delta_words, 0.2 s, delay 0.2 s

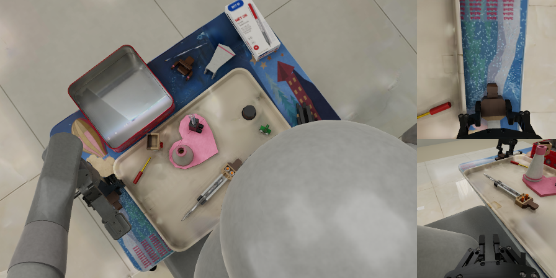R 197 1195 52, -93 34 -16, -17 0 99, 12. L -233 1228 60, 16 97 -20, -78 0 -63, 36. Camera 1241, 0 99 16, 100 0 0

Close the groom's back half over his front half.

R right 0 tipaway 0 close 1 L right 2 up 14 ccw 1 close 6
